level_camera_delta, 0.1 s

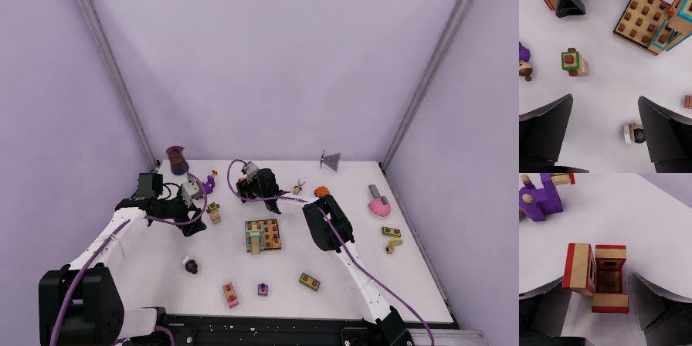R -72 793 687, -65 33 69, 72 -1 69, 75. L -207 663 449, 69 58 44, 54 1 -84, 85. Camera 825, 0 71 70, 100 1 0

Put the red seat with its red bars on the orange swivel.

R503503501499501499499 L500500500500500500501
